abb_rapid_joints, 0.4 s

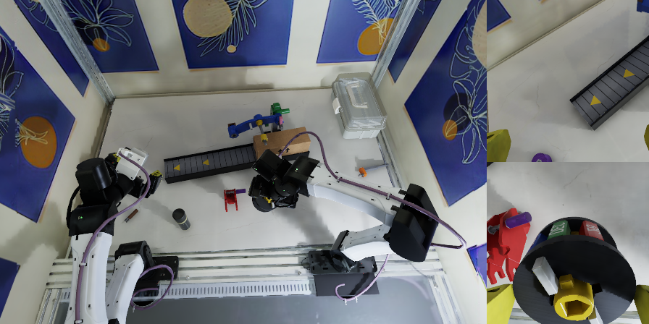R joints 53 74 56 -52 3 66, 178 -88 134, 24 23 -94, -21 -94 -28, 84. L joints 6 33 42 -40 17 31, 238 283 249, 85 -20 -49, -38 -88 -30, 92. Camera -196 -23 941, 53 1 -85, -3 -100 -3
T_ROB_R: MoveAbsJ [52.9,73.8,56.1,-52.4,3.1,65.9], vmax, fine, tool0;
T_ROB_R: g_MoveTo 83.6;
T_ROB_L: MoveAbsJ [6.4,32.7,41.8,-39.8,16.8,30.7], vmax, fine, tool0;
T_ROB_L: g_MoveTo 92.5;

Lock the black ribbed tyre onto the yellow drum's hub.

T_ROB_R: MoveAbsJ [49.3,65.7,52.1,-35.8,1.1,45.1], vmax, fine, tool0;
T_ROB_R: g_MoveTo 72.5;
T_ROB_L: MoveAbsJ [1.3,26.4,36.3,-29.6,27.0,44.4], vmax, fine, tool0;
T_ROB_L: g_MoveTo 93.0;
